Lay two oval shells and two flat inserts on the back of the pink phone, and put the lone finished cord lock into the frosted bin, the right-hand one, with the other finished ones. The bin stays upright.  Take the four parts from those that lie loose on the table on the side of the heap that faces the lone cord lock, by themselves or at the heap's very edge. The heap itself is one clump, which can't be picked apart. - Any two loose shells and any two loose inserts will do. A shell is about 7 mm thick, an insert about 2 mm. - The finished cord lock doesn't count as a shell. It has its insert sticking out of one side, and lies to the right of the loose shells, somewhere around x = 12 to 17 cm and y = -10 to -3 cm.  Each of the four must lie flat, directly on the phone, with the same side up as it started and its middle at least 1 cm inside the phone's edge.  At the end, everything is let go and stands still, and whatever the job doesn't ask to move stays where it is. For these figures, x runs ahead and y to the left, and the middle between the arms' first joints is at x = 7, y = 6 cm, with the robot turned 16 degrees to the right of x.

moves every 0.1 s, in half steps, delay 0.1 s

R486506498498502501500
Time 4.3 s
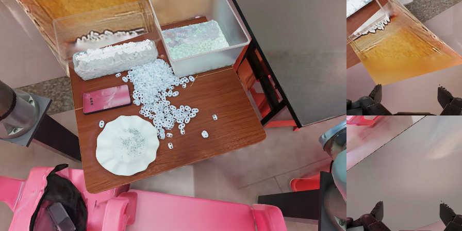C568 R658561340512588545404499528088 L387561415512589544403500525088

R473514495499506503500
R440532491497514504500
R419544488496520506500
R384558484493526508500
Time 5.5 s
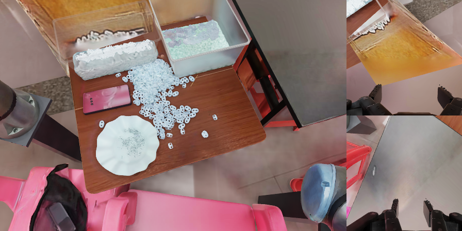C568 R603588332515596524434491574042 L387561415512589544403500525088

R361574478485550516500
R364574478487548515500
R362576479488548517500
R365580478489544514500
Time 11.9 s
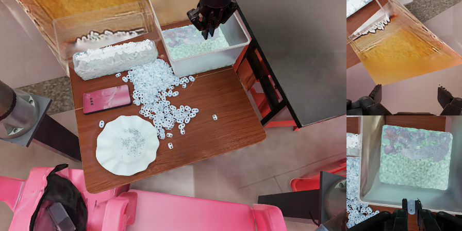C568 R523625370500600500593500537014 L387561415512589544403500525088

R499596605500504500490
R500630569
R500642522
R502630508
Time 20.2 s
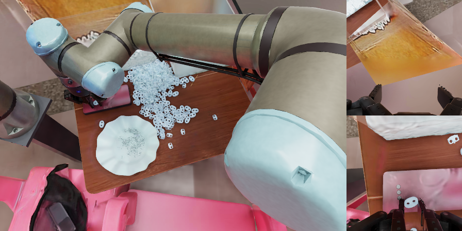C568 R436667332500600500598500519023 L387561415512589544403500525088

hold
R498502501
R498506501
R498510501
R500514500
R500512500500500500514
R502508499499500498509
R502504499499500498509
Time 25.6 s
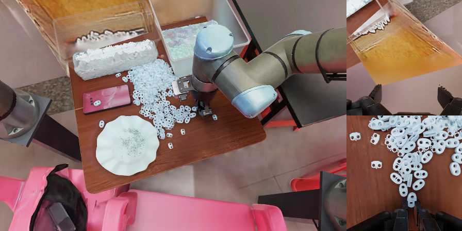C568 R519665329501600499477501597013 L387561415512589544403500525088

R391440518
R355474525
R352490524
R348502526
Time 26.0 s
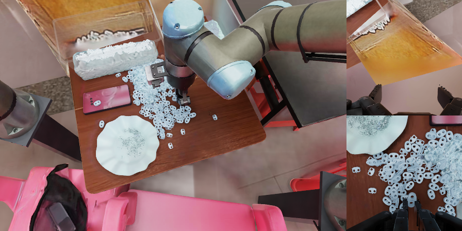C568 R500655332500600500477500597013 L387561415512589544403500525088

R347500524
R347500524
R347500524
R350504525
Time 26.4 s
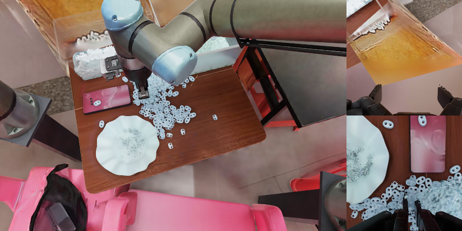C568 R473655337501600500477500597013 L387561415512589544403500525088

R350508525
R380534517
R412558511
R460564504
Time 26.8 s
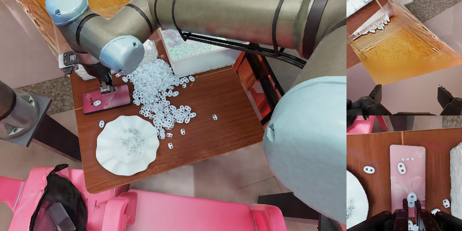C568 R448659341501600500477500597012 L387561415512589544403500525088

R481548502
R499526498
R501512497
hold
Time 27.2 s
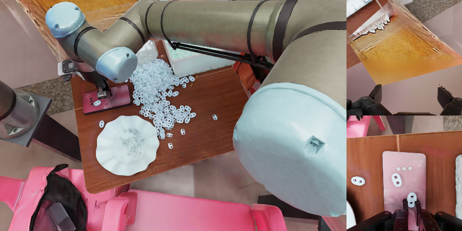C568 R444666342500600500477500597012 L387561415512589544403500525088

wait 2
R500506500
R500510500
R500512500
R500512500
R502510499498500501514
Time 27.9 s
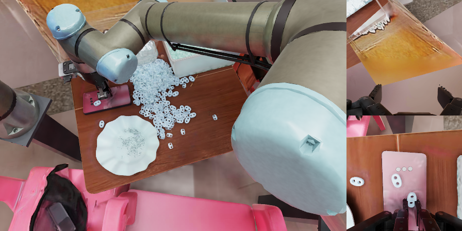C568 R444668342500600500477500597012 L387561415512589544403500525088

R502506499498500501512
R502502499500500500512
hold
hold
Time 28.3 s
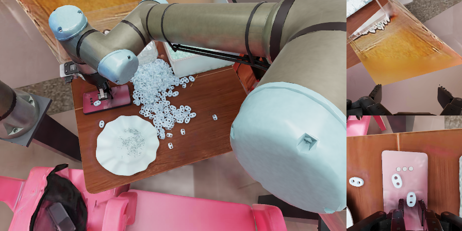C568 R444669341500600499477501597025 L387561415512589544403500525088

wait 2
R500488500
R500474500
R511444495
R522422490
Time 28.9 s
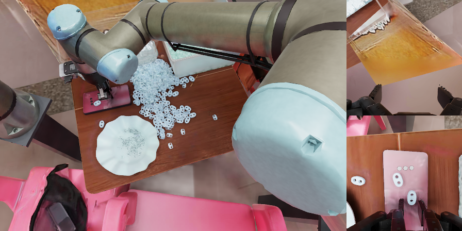C568 R445668341501600499477501597024 L387561415512589544403500525088

R564432467
R599456453500502500500
R626482438500504500500
R627488437
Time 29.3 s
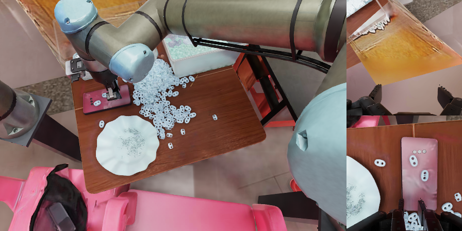C568 R457657335501600499478501598024 L387561415512589544403500525088

R629496436501504502500
R629496436
R629496436501504502500
R628496435
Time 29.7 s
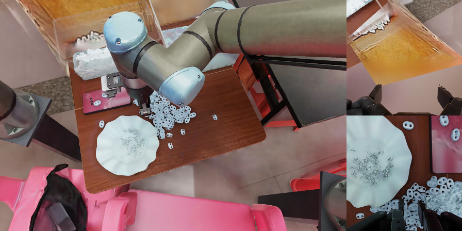C568 R481656323500600500480500598024 L387561415512589544403500525088

R626512438
R620526441500502500500
R580556460
R545574479
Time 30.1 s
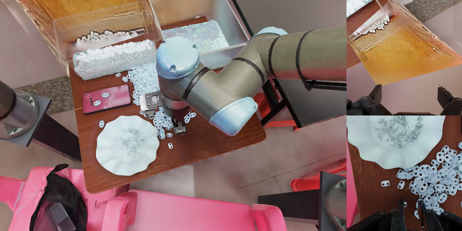C568 R503659312500600500482500598024 L387561415512589544403500525088

R513570494
R507552497
R500522500
R500510500
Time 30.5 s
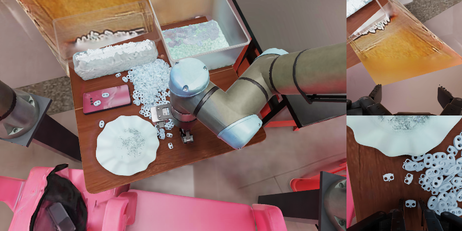C568 R506670310500600500482500598024 L387561415512589544403500525088

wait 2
R500504500
R500506500
R500510500
R500510500
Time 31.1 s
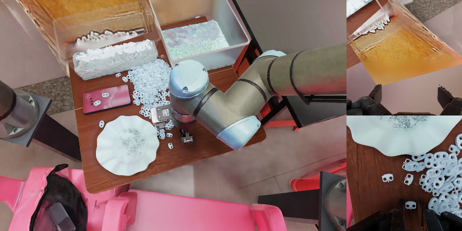C568 R506671310500600500482500598024 L387561415512589544403500525088

R500508500
R500506500
hold
hold
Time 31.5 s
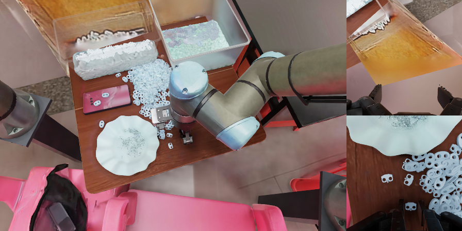C568 R506672310500600500482500598024 L387561415512589544403500525088

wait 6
R500500500500500500491
R500500500500500500491
R500500500500500500492
R502496499
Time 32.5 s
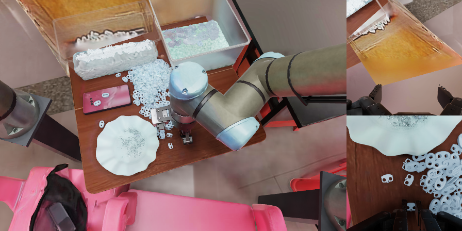C568 R506672310500600500482500598015 L387561415512589544403500525088

R500490500
R502482499
R500474500
R499472503
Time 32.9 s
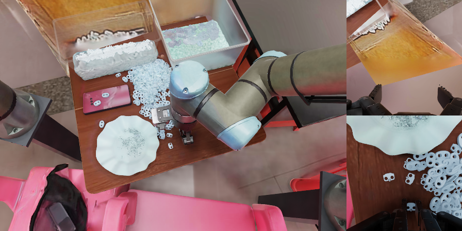C568 R507671309500600500482500598016 L387561415512589544403500525088

R497478504
R497488504
R499496503
R499496503
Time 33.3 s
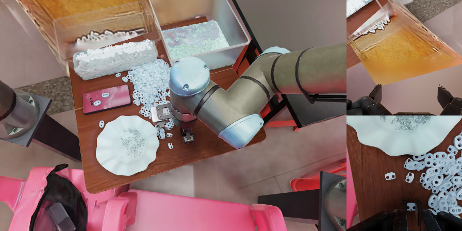C568 R507668310500600500482500598016 L387561415512589544403500525088

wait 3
R498486501
R498472501
R484446508
R469430515
R423442534
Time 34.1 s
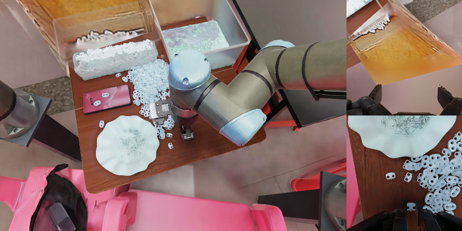C568 R506663310500600500482500598016 L387561415512589544403500525088

R393466549
R365492562
R367500561
R365504562
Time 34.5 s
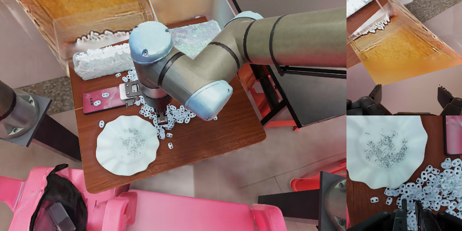C568 R486655320500600500482500598016 L387561415512589544403500525088

R365504562
R367508561
R369514560
R398538546
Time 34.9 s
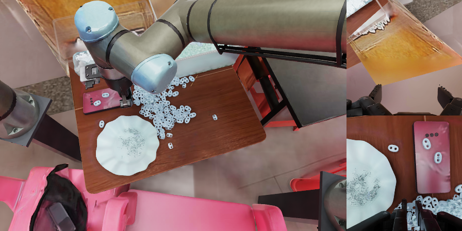C568 R462655331500600500482500598016 L387561415512589544403500525088

R428562530
R469566510
R485552505
R499528498
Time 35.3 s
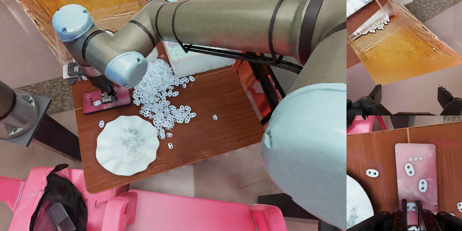C568 R450664337500600500482500598016 L387561415512589544403500525088

R501516497
R501506497
R501504497
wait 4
R499508498500500500485
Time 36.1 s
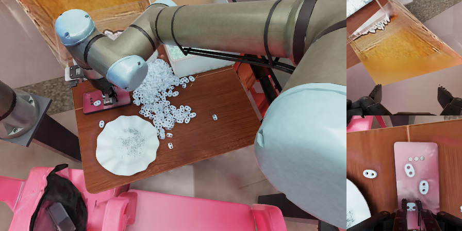C568 R450666337500600500482500598016 L387561415512589544403500525088

R499512498500500500485
R500514500500500500485
R500514500
R500510500500500500514
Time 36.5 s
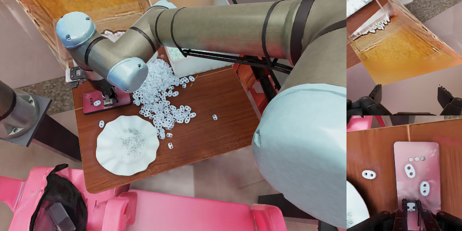C568 R450667337500600500482500598015 L387561415512589544403500525088

R500508500500500500509
R502504499500500500509
hold
hold
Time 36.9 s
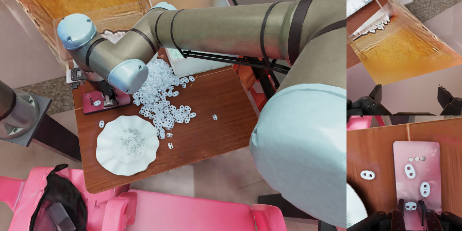C568 R450669336500600500482500598024 L387561415512589544403500525088

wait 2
R500486500
R500472500
R511440490500498500500
R521418483500496500500
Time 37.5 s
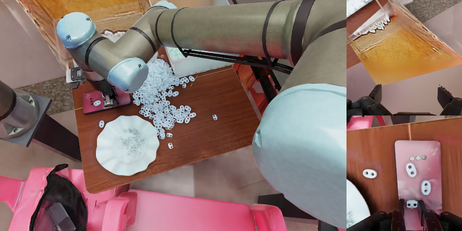C568 R450666336500600500482500598024 L387561415512589544403500525088

R561430451500492500500
R591458426500488500500
R616484405500486500500
R615488406500484500500
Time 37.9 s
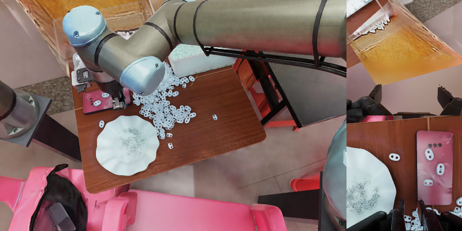C568 R462657327501600500477501597024 L387561415512589544403500525088

R616494405500486500500
R616494405500484500500
R613506407501486502500
R609520408501488502500
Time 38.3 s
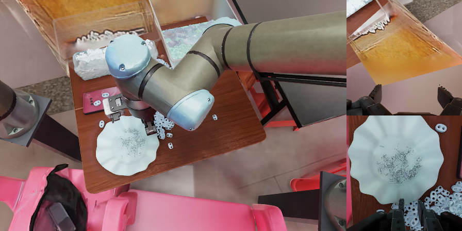C568 R483656309501600499468501595024 L387561415512589544403500525088

R577552434500492500500
R546574461
R515572489
R506554495
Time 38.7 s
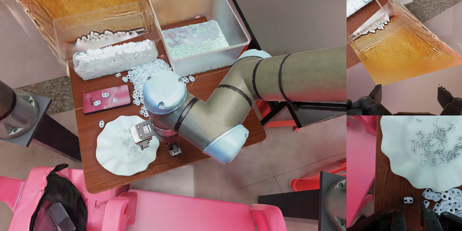C568 R496665298501600499463501593024 L387561415512589544403500525088

R500524500
R500512500
hold
hold
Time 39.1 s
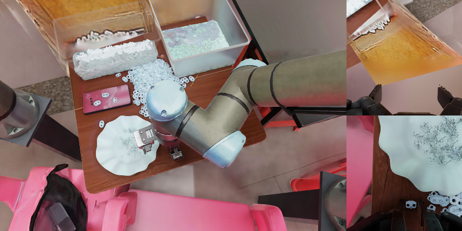C568 R497670298501600499463501593024 L387561415512589544403500525088

hold
R500504500
R500506500500504500500
R500508500
R500508500
R500508500
R500506500
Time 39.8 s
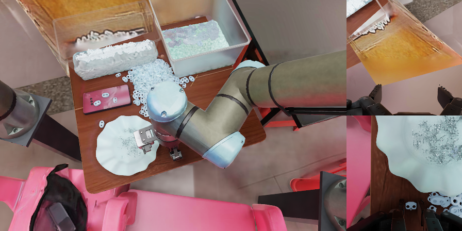C568 R497672298501600499465501594024 L387561415512589544403500525088

hold
hold
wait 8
R500500500500500500492
R500500500500502500492
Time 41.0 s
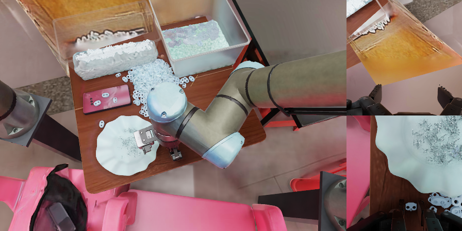C568 R497672298501600499465501594024 L387561415512589544403500525088

R500500500500502500492
hold
R500494500
R500486500
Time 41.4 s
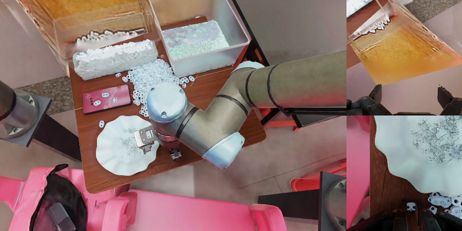C568 R497672298501600499466501594016 L387561415512589544403500525088

R500476500
R498470501
R496478502
R496488502
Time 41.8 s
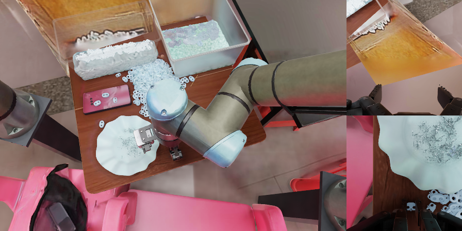C568 R497669298501600499466501594016 L387561415512589544403500525088

R496496502
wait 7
R500488500
R500474500
R490446511
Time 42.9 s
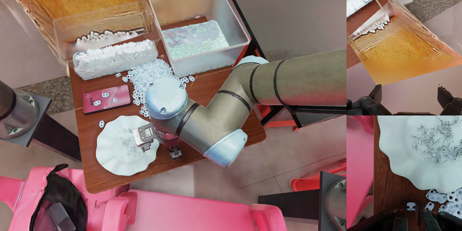C568 R497667298501600499466501594016 L387561415512589544403500525088

R478428524
R447440561
R421464586
R403490608
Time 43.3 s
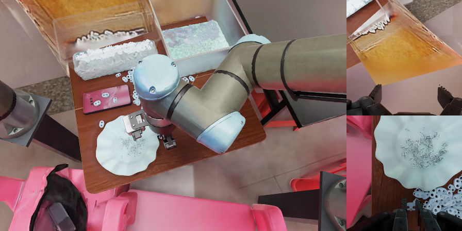C568 R490656305500600500466501594016 L387561415512589544403500525088

R401498609
R402506611
R401506609
R403510608
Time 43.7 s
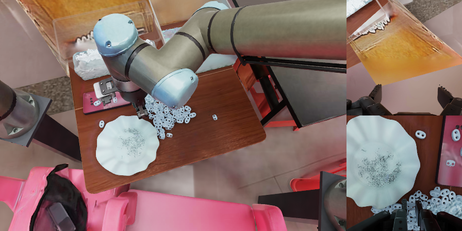C568 R472655324500600500466500594016 L387561415512589544403500525088

R402512606
R425540584
R448562558
R479568526
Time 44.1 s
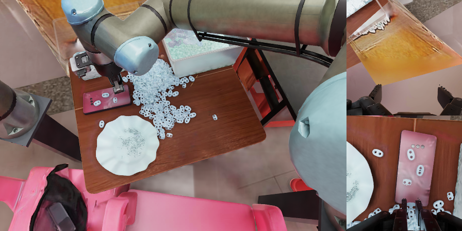C568 R457656341500600500466500594016 L387561415512589544403500525088

R491550513
R501528502
R504516500
R504508498
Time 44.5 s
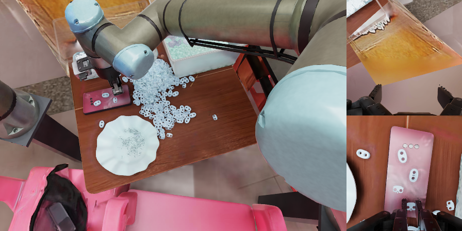C568 R454666344500600500466500594016 L387561415512589544403500525088

R504506498
R503506501
R503506501
R503504501
R502504499
R502504499
R502504499
R502504499
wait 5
R501504502501500502485
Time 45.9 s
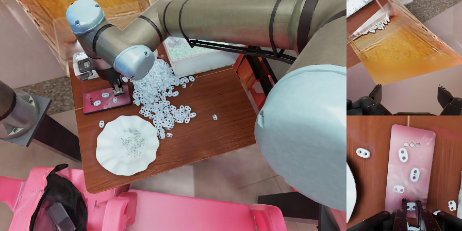C568 R454666344501600499466501594016 L387561415512589544403500525088

R501508502501500502485
R500512500500500500485
R498510501
R498508501500500500514
